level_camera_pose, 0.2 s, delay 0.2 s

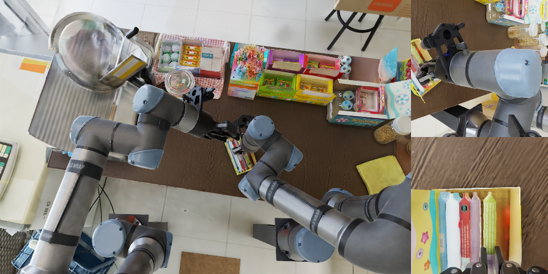R 147 1152 274, -5 100 -1, 94 5 34, 12. L 64 842 243, 70 71 -11, 70 -71 -10, 51. Camera 1203, -1 96 28, 100 1 0
R537788318495600499594505534012 L516710311570571489570429490051

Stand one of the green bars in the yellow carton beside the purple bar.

R535788318495600499594505534027 L516711311570571489570429490051
